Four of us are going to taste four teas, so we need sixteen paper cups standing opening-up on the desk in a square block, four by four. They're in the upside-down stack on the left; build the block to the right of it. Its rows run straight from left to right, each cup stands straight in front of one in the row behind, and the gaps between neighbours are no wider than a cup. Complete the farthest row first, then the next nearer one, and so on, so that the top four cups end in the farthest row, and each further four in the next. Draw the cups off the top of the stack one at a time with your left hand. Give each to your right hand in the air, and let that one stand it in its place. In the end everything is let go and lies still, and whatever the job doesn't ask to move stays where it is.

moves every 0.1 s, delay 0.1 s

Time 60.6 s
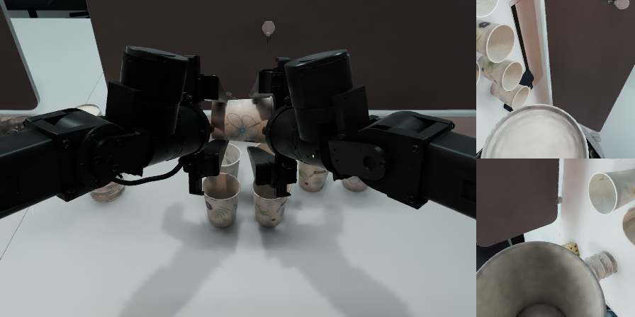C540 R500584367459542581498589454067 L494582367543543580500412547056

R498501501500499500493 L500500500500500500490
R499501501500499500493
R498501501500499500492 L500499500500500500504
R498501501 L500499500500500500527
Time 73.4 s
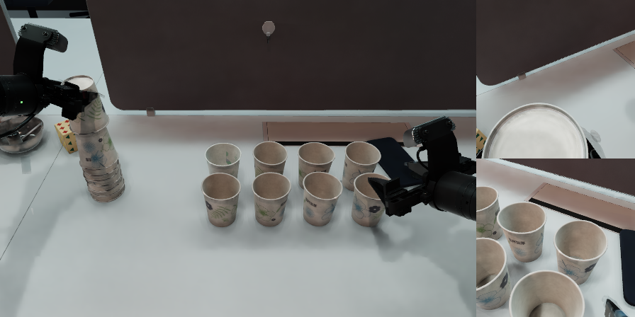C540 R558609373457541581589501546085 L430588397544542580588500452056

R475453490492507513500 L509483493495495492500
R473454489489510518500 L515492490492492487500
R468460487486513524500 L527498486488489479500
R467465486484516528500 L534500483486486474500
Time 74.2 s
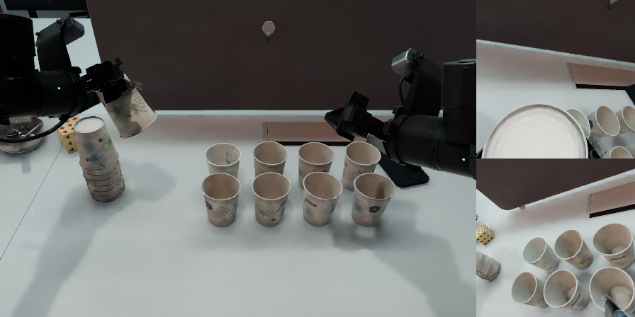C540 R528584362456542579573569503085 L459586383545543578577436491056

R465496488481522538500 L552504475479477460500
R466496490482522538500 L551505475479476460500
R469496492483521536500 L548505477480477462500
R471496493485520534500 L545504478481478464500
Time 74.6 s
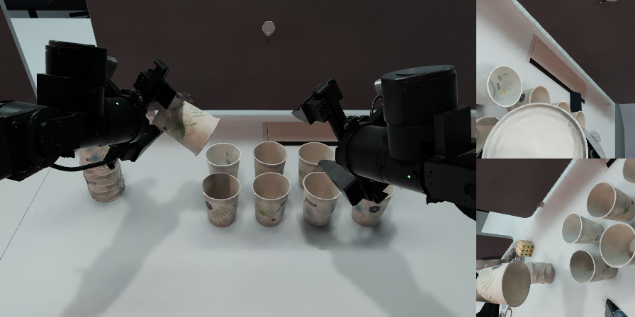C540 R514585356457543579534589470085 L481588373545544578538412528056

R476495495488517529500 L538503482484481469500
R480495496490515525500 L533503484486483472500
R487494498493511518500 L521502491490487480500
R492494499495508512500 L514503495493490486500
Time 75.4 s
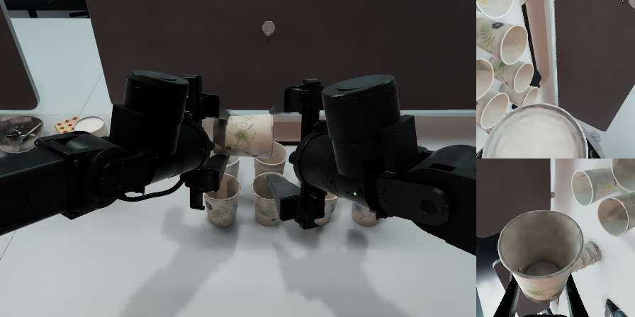C540 R506584354458542580499588453085 L494589367544543579500412548056

R501498501
R501498501
R501498501
R501498501
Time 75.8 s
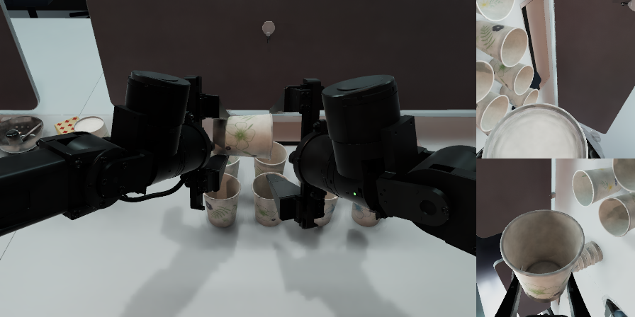C540 R506584354458542581499589454085 L494589367543543580500412547056

hold
hold
hold
R497503507
R493506514
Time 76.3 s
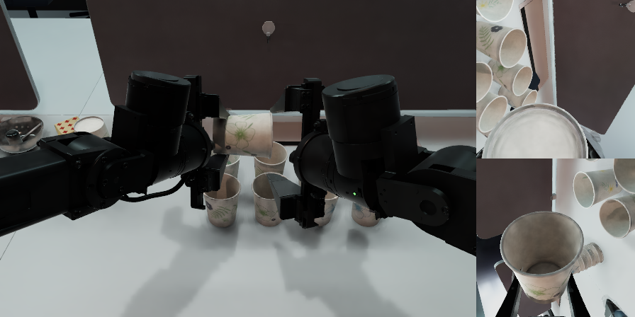C540 R506584355458541581498589454085 L494589367543543580499412547056

R488512525
R485514533
R486512529
R488509522
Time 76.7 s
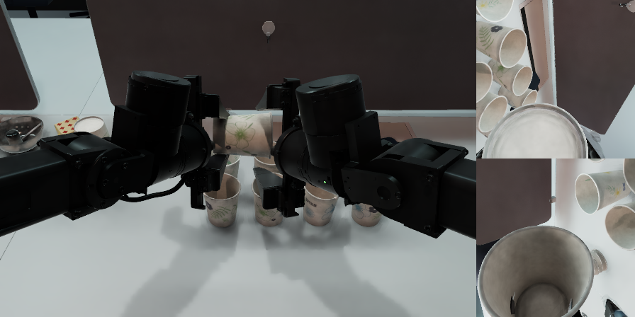C540 R501590365459542581499588453085 L494589367543543580499412547056

R494502512501499500473
R497500505501499500473
R499498501501499500485
R499500500500499500493
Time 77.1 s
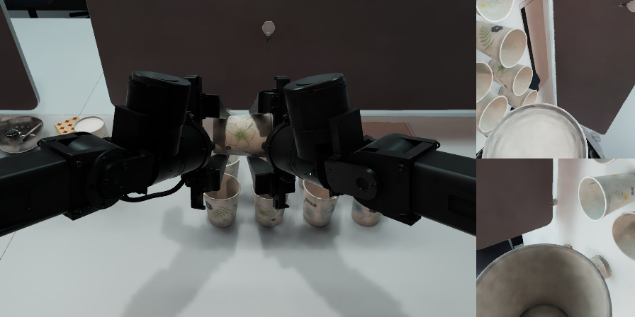C540 R500591368459542581498589454066 L494589367543543580500412547056

R499499500500499500493
R499500500500499500493
L499500500500500500527
L499500499500500500527
R499500500 L494498496500500500518
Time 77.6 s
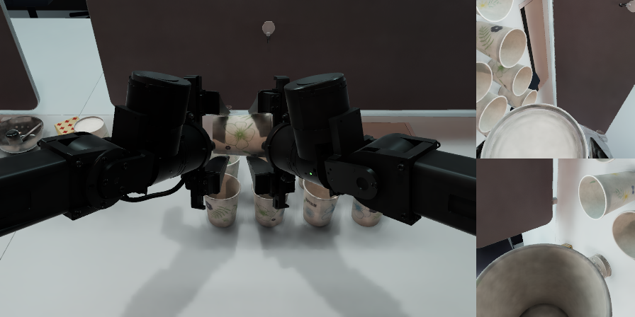C540 R499590368458542581499589454066 L493589367543542580499412547080

L488497493
R497504498503498494490 L476495492501501501500
R494509495506495489490 L467496493501502502500
R490521492511489476490 L456498499505506512500
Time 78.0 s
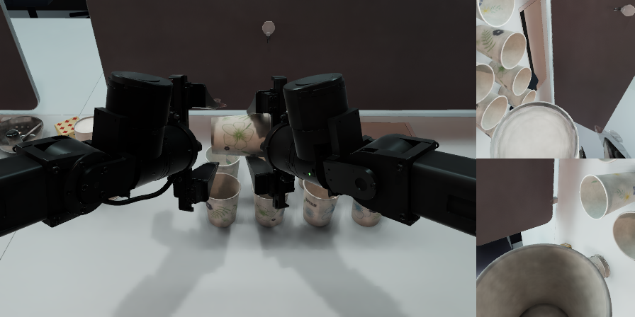C540 R498591367458541581505590457066 L486587365542541581498411546082

R489530490516484466490 L450500504510511521500
R487537488521480456490 L444507512516518533500
R486540488525477451490 L443512517521522541500
R485542488527475448490 L441517520525526548500
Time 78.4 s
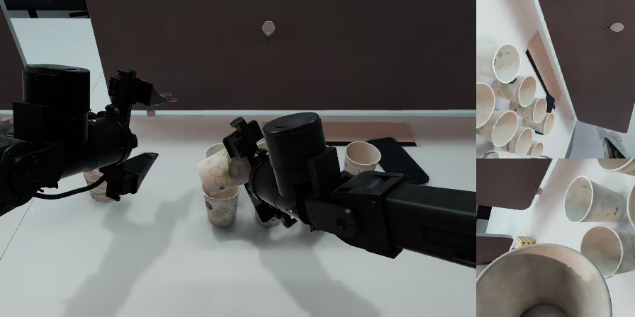C540 R493607362458542580563578492066 L460589371541542581543413524082

R486543489528474447490 L440519523527529552500
R487541490527475450490 L442520524528530553500
R489540491525477453490 L445518524529530553500
R492535494521482462490 L454514523527528548500
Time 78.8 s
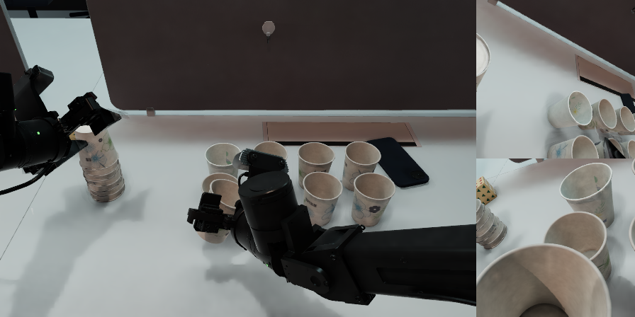C540 R488624358457543580590525535066 L436599380541543580587455480082

R495531496517486470490 L460512522525525543500
R498521499510492483490 L473509516519520532500
R500513500505497492490 L483506510513515523500
R500505500 L494501504507509512500
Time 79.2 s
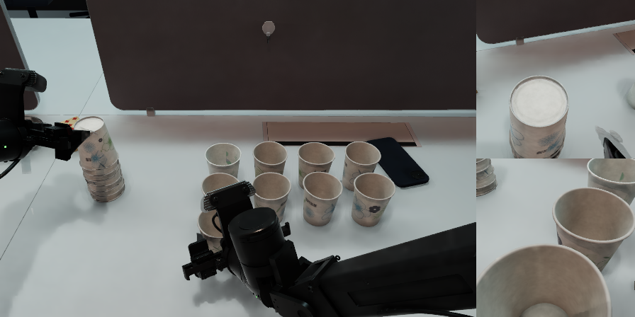C540 R487631357457542580589502546066 L424603385542543580590494457082

R501503499 L500499500503505504500
R501502499 L502500498
R501502499 L502500499
R501502499 L502500499
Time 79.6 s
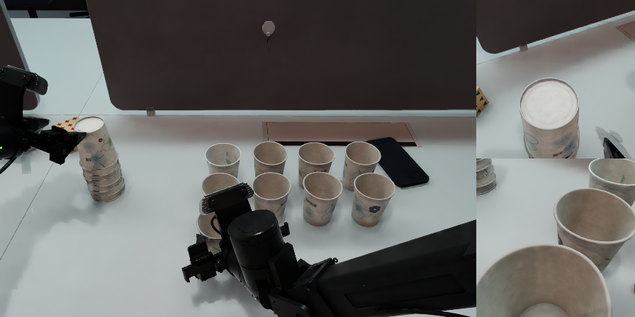C540 R487632358458541581589501546066 L424603386543542580589498454082

R501502499 L502500499
R501502499
hold
hold
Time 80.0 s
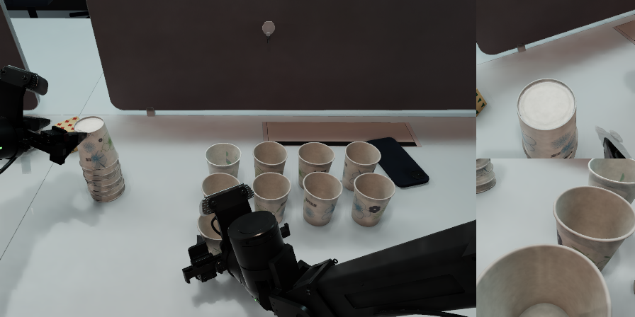C540 R487632357458542581589500546066 L424603385544542580588498453082

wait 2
R500503500 L503504506
R500506499 L507509512
R500507499 L512515521
R500506500 L515517527
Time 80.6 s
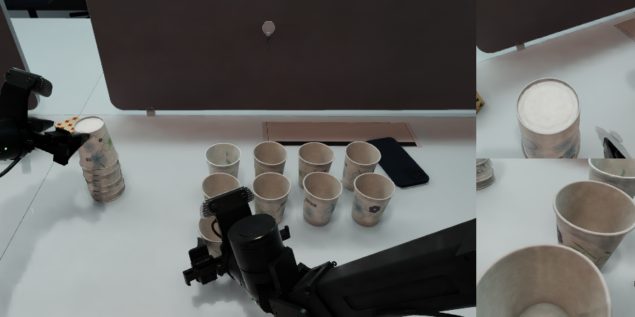C540 R487634357458542581589500546066 L426607389544543579588498452082

R500503501500500501521 L512515525501498500492
R500503500500499500521 L508511520502498500492
R501502499499499500514 L504503512502498500470
R501499498 L501499505501499500474
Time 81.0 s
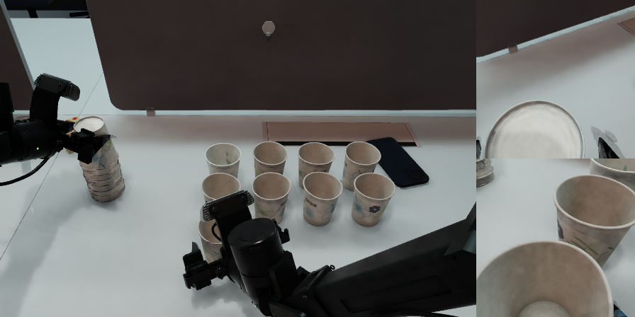C540 R487635357458542581589500546086 L431613396544543579587498452064

R503495494 L499493502501499500485
R505490490 L499490501501499500493
R507484487 L499478500500499500494
R508482486 L499464499500499500494
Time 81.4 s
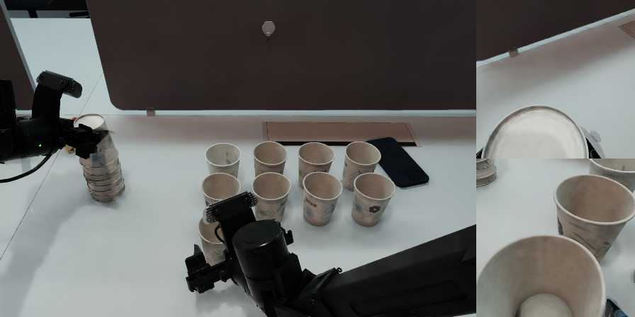C540 R489631353457541580588501547086 L431608397544543579588499452056

R509479490 L500453498501499500504
R509477493 L500452498
R510474497498502502500 L500460497498498499500
R510473499496503505500 L501468496497498498500
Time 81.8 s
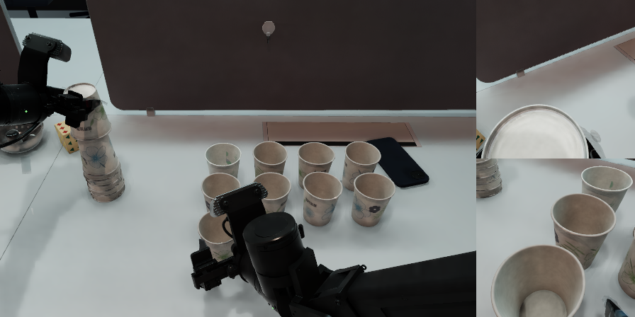C540 R492622351457541580589503546086 L431590398544541580588499452056

R511470502493507512500 L508483493494495492500
R511469502490509517500 L515493490492493487500
R511469502487511524500 L527498485488489480500
R511468501485513528500 L535499481486486474500
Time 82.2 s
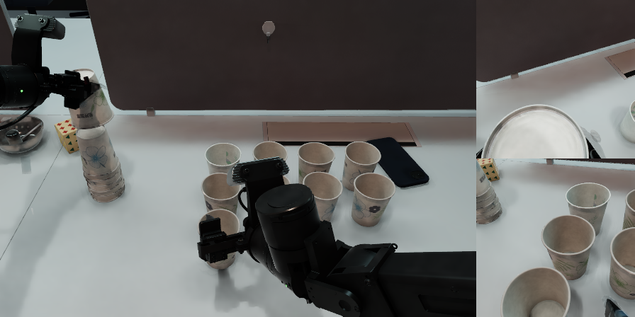C540 R496610352458541581590528533086 L438588393544543579590478462056

R512469501483515532500 L543499478484482469500
R513469501481517535500 L547500477482480465500
R512471501480518537500 L550502475480479462500
R511472501480518538500 L552503474479477460500
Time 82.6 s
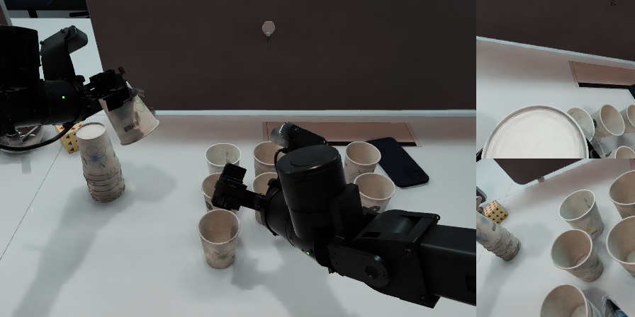C540 R500598353458541581572569503086 L459589383545543578577436491056

R511476501480518538500 L552504474479477460500
R511478501480518538500 L551505474479476460500
R510481500481517535500 L548505476480477462500
R509483500483515533500 L545504477481478464500
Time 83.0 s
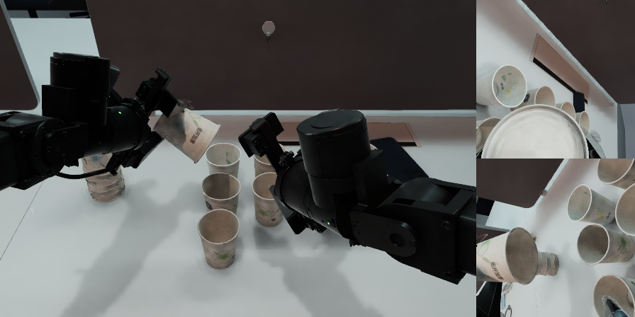C540 R503590354459541581533590471086 L481591373545544578538412528056

R508488500485513528500 L537503481484481469500
R507492500487511525500 L532503483486483472500
R505496499491508518500 L521502490490487480500
R504497499494506512500 L514503494493490486500
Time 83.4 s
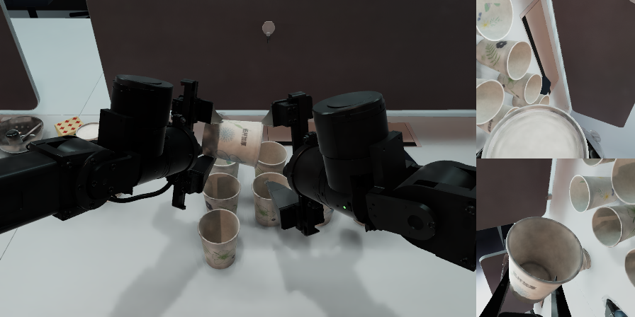C540 R505587354458541581505590457086 L493592367545543578507411545056

R502499499496503506500 L505502498497493493500
R502499500498501502500 L500500501499496497500
R502499500 L498500501
R501498500 L498500501
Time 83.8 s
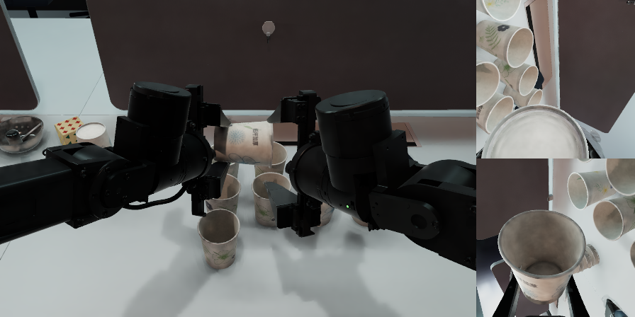C540 R506587354459542581499589454086 L494592367544543579500412548056

R501498499
R501498499
hold
hold
hold
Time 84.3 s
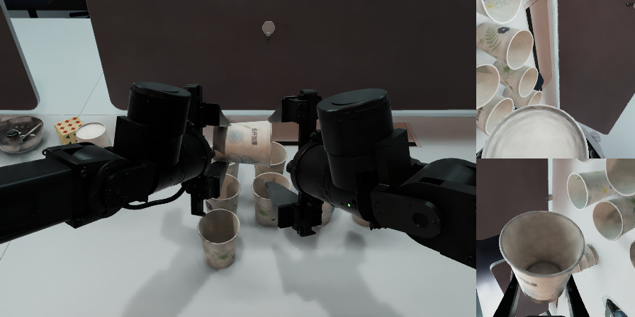C540 R506587354459542581499589454086 L494592367543543580500412547056

hold
hold
R497503507
R493507515
R488513526
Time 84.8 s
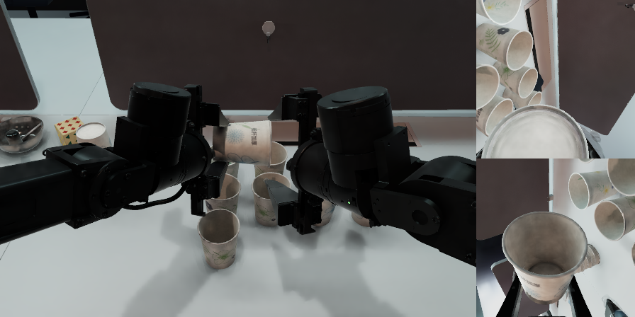C540 R505588356459542581499588453086 L494592367543543580500412547056

R485516532
R487512529
R489509523
R493503513502500501472
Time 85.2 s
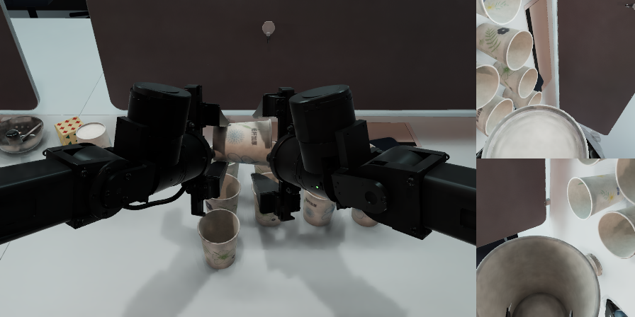C540 R500594367459543581499588453080 L494592367543543580500412547056

R496501505501500501473
R499499502501500500485
R499500501501500500492
R499500501501500500492
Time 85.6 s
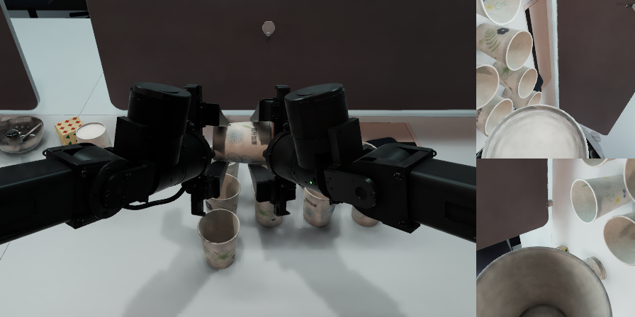C540 R500594368459542581499588453067 L494592367543542580500412547056

R499500501501500500492
L500500500500500500527
L500501500500500500527
L495499496500500500518
R501502499 L489497493
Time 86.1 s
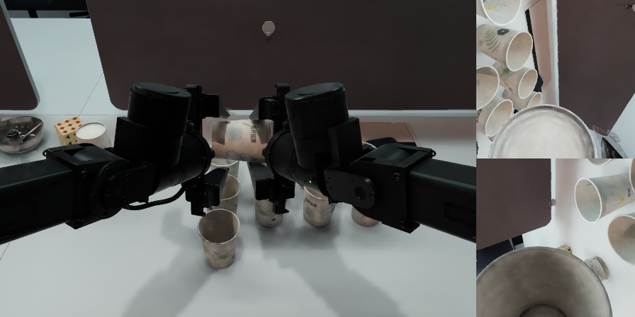C540 R500593368459541581498589454067 L493592366543542580500412547081

R504502495502497494490 L476494494
R508502491505494488490 L467495494501501502500
R512501486512488477490 L455498501505506512500
R514501483517483468490 L449499506510511521500
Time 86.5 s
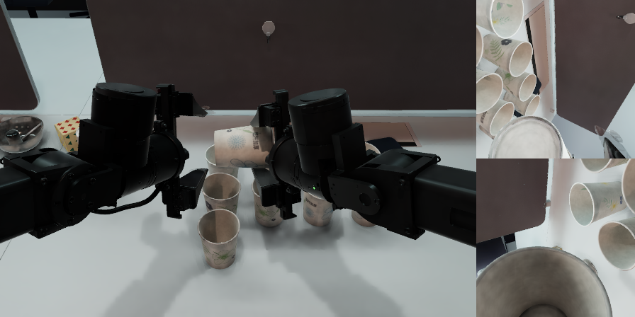C540 R502595365459542581515591460067 L481590365542541581502411545082

R514512483521478457490 L444506514517517532500
R515523483524475451490 L443512519521522541500
R513537486526474448490 L441516523525526548500
R510542489528472447490 L440518525528529552500
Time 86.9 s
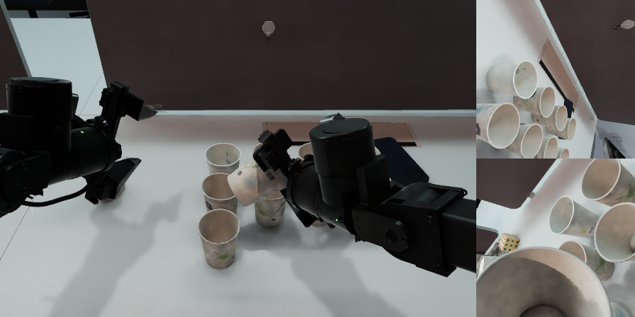C540 R508605358459543580570572497067 L457594371541543581550416520082

R505544494527473450490 L442518526529530553500
R501545499526475454490 L444516526530530553500
R499543501520480463490 L452514525528527547500
R499538502517484471490 L458513523525525543500
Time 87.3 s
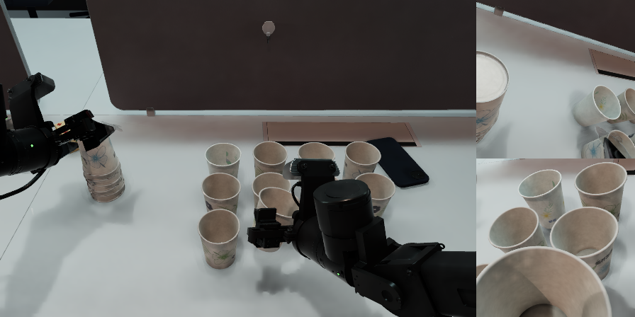C540 R510624356458544580591518538067 L434603380541543580589462475082

R499526502511491484490 L472509518519519532500
R499517502506495494490 L482505512514514523500
R499505502503498499490 L492501506508508512500
L498499502504505505500
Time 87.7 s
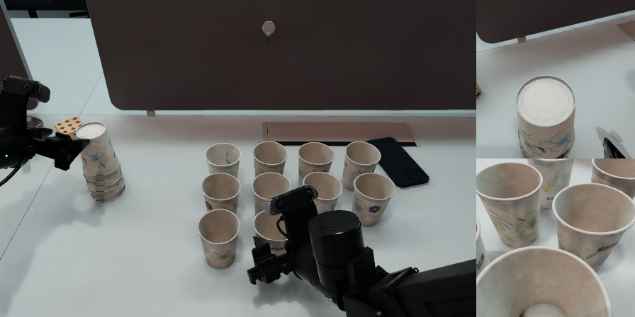C540 R510632357458542580589500546067 L424607385542543580589497455082

L501498501502503501500
hold
hold
hold
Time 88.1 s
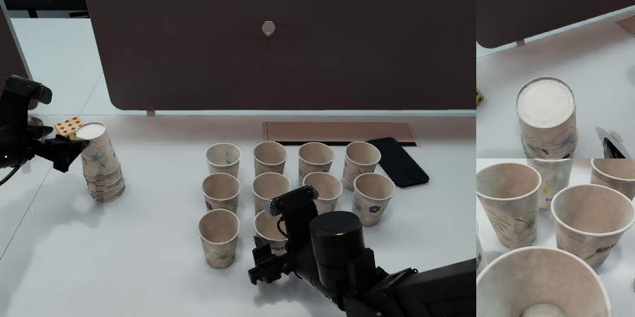C540 R510632357458542581589500546067 L425607385543542580588498453082

hold
hold
hold
hold
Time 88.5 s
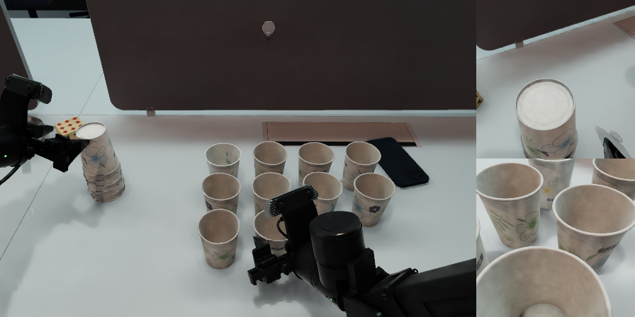C540 R510632357458542580588500547067 L425607386544542579588498452082

R500503500 L503504506
R500506500 L506509512
R500508500 L511516520
R500508500 L515519526
R500506500499500500520 L513517524500498500492
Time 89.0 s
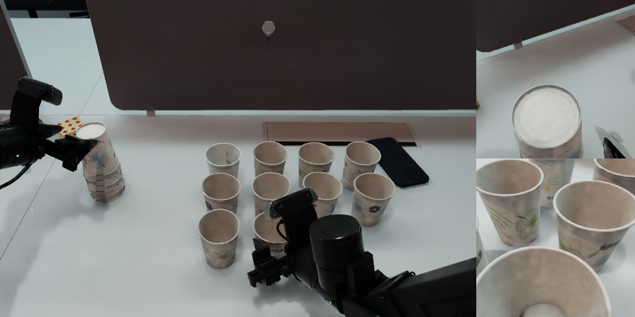C540 R510633357457540581588500547067 L428612392544542579587499451082

R500506499499500500520 L509512518500498500492
R501505497498500499514 L504504510500498500470
R502502497 L501501504500498500474
R504497493 L499496501500498500485
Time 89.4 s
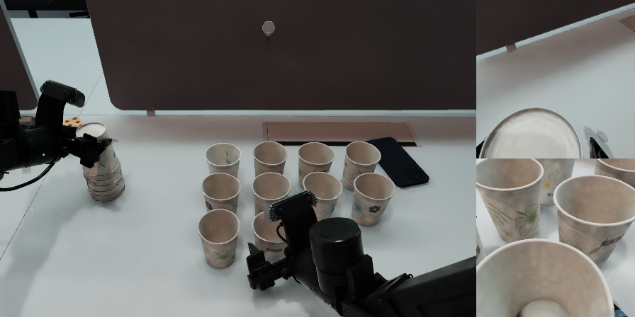C540 R510635356457542580588500547086 L431615397544542579588500452055

R506493489 L499492501500499499494
R506488487 L499477500500499499494
R506487487 L500465499499499499494
R504483490 L500455497499499500504
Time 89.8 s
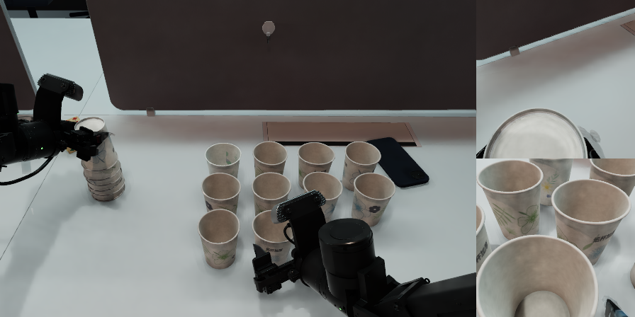C540 R512630353457541580588501547086 L431608398544541580588500452055

R503481492 L501454496
R500478496498502502500 L501462495497499499500
R499475500496504505500 L501470495497498498500
R498474502493507512500 L509485492493496492500
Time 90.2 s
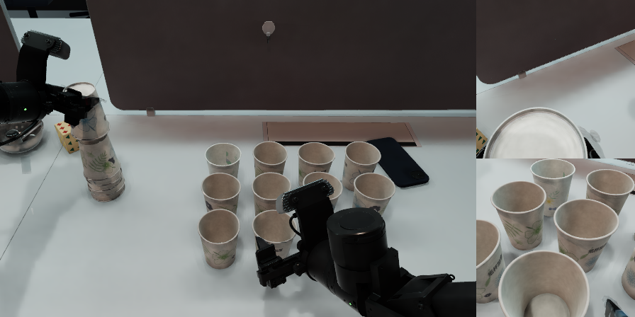C540 R512619351457541581589506544086 L431592397543541580588498453055

R497472501490509517500 L515494489491493487500
R496473501486512523500 L527499484487489479500
R497472501484515527500 L534501481485486474500
R497473501482517532500 L543501478483483468500
